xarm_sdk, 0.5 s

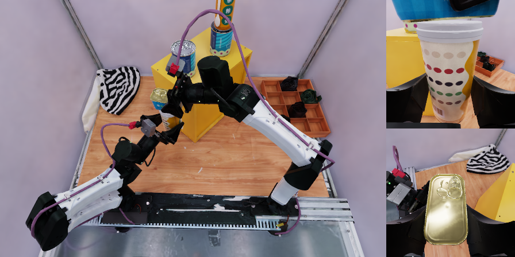R 237 109 411, 24 93 -29, 97 -26 -2, 52. L 244 100 302, 72 -61 34, -65 -76 0, 65. Camera -176 7 939, 51 3 -86, 2 -100 -2
right.set_servo_cartesian([237.1, 109.1, 410.7, -176.9, -73.0, 72.3])
right.set_gripper_position(498)
left.set_servo_cartesian([243.7, 100.4, 301.7, -0.5, -70.3, 140.1])
left.set_gripper_position(624)

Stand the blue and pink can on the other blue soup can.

right.set_servo_cartesian([238.8, 107.3, 393.6, -179.4, -73.1, 74.6])
right.set_gripper_position(332)
left.set_servo_cartesian([242.8, 101.4, 304.2, -0.1, -69.7, 140.2])
left.set_gripper_position(459)
